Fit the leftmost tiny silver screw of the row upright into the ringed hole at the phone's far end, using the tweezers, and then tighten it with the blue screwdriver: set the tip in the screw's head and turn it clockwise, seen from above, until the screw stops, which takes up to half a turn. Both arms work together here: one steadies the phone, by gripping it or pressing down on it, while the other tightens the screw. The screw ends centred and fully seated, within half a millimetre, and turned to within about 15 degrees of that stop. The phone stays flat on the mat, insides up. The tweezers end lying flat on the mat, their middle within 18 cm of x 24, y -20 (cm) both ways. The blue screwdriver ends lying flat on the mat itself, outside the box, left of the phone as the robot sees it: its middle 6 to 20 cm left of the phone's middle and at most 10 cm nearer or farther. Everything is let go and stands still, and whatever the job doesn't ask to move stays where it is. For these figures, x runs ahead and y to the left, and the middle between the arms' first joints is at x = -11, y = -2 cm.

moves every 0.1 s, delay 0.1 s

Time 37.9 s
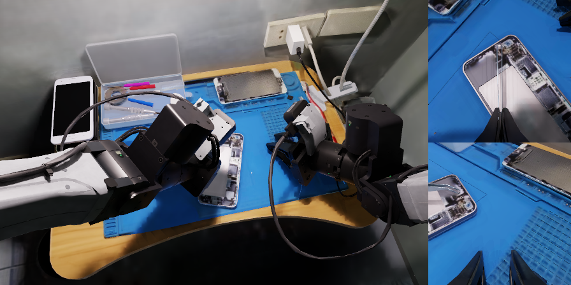C564 R534632317436555553565502576024 L500629305543577548575499434003

L500503500
L500503500
L499503500
L499505499498500502500
L499508499498500502500
L499507499
L499504500
hold
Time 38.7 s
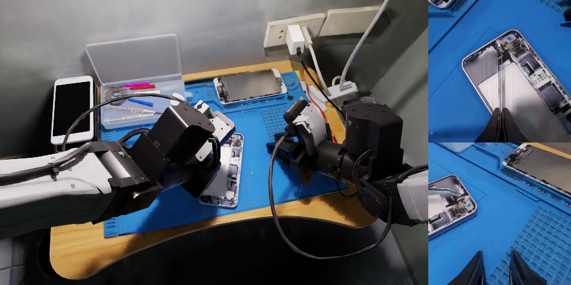C564 R534632317436555553565502576024 L499631305542578547575499434003

hold
hold
L500502500
L500503500
L500502500
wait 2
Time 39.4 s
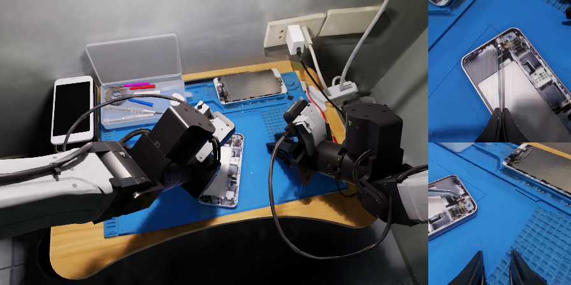C564 R534632317436555553565502576024 L499632305541578547575499434003

hold
L500501500499500501514
hold
hold
L501498500500500500491
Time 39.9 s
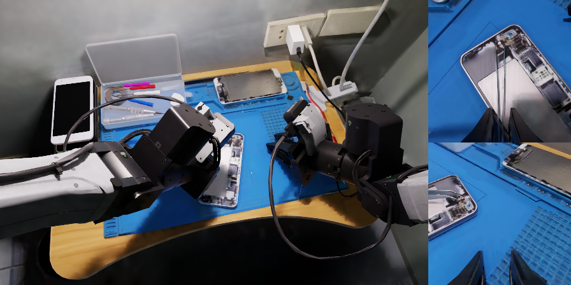C564 R534632317436555553565502576024 L499632304541579546575500434016

L501497501500500500491
L501497501
L501498501
hold
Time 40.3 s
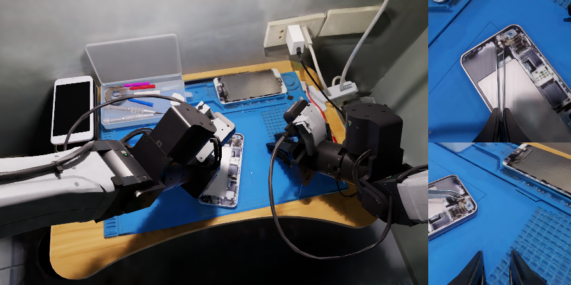C564 R534632317436555553565502576024 L499632305540579546575500434005

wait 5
L500499500
L500498500
L500497499
L499495499
L498492497
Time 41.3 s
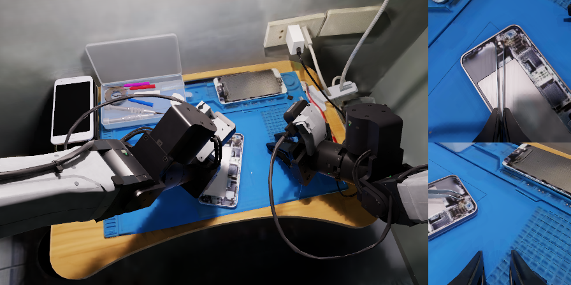C564 R534632317436555553565502576024 L499632304540579546575500434005

L497489496
L496487495
L495485494
L495487494
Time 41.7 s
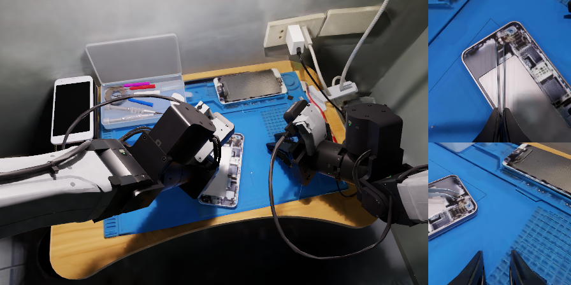C564 R534632317436555553565502576024 L498631304540580545576500434005

L495490494
L495495494
L495498494
L496498494
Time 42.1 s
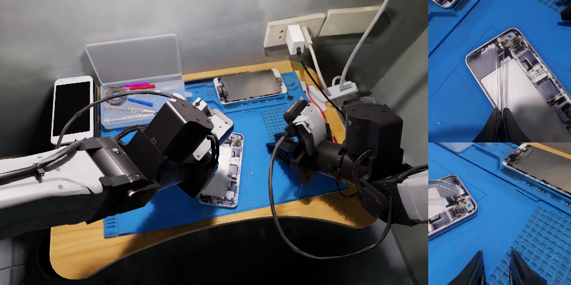C564 R534632317436555553565502576024 L498629304540579546576499435005

L496498494
L496497495
L497498496
L498499498
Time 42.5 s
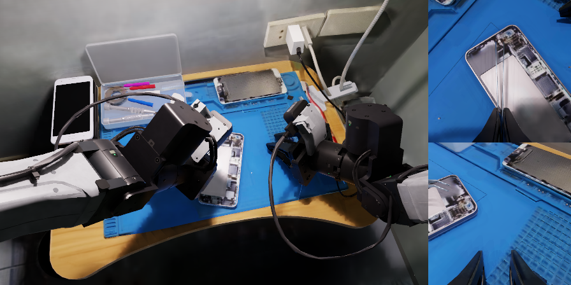C564 R534632317436555553565502576024 L497628303540579546575499434005

hold
hold
hold
hold
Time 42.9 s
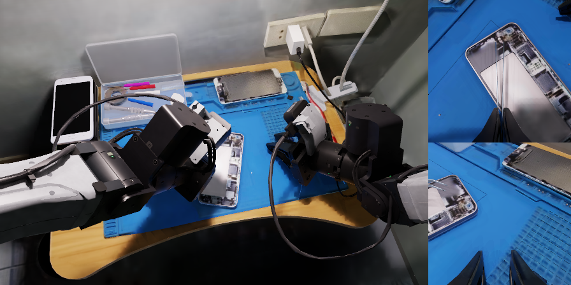C564 R534632317436555553565502576024 L497628302540579546575500434005

hold
R500496500 L501498500
R500492500 L501497500
R502481500 L501493500
R503469500500500499500 L501491500
R506459500497501496500 L507489500500496499500
R509457496493501492500 L514488501501494499500
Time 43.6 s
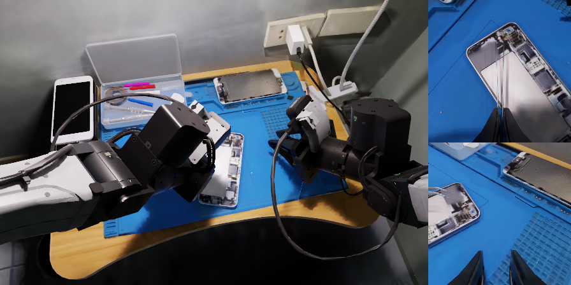C564 R534626317435554554565501576024 L497627302540580546576500435005

R510475493490501492500 L515489502501494499500
R516484487485503487500 L523492504501489499500
R520489482480504483500 L527498504500484500500
R519489484483504485500 L524503503499486501500
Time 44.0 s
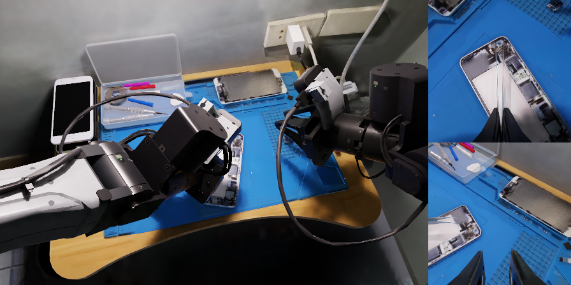C564 R535613318439560552565501576024 L502623301539578549579499439005

R520479484484504484500 L525506503499482502500
R523480480481504482500 L526508503498478502500
R521484483483503484500 L523508505499481502500
R521481482483503484500 L525508502499480502500
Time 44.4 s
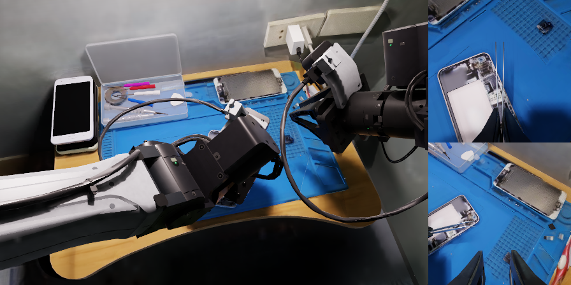C564 R539602317449572547568501573024 L514623300532578554587498451005

R523485477480503482500 L522510502499478503500
R520489480482503484500 L518509504499480503500
R519485480483502484500 L516514501499482504500
R519486478482502483500 L511518501499482505500
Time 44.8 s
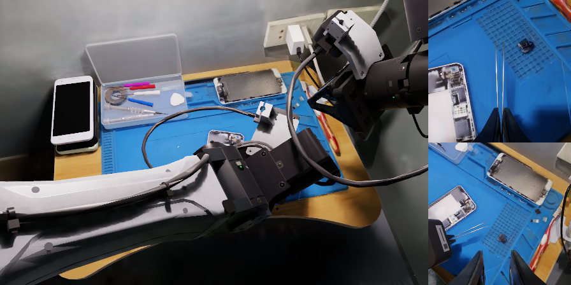C564 R543593316460583539571501571024 L524623299524578558594497466005

R517488480484502485500 L508523503500485505500
R516490482487501487500 L503528501500489505500
R513500482489501491500 L495528502500493505500
R510504486492500493500 L495525504500495504500
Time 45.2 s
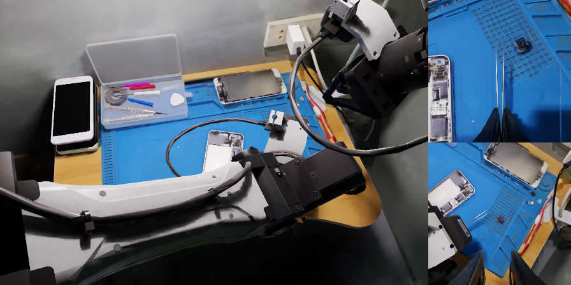C564 R546587313470590531572500569024 L528627299516579560597497477005

R507505490494500495500 L497520505501497504500
R505503493496499496500 L497519505501498503500
R503502495497499497500 L497518504501498504500
R503501496498499497500 L496517504500498504500
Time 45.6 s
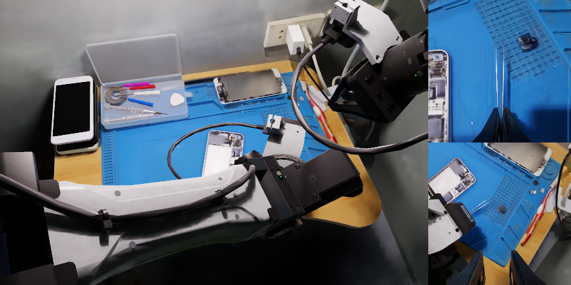C564 R548588311473593527573502569024 L528629299515579560598497479005

R502500497 L495517503500498505500
R501499498 L495516503500499505500
L496515503500499504517
L496515503500499504517
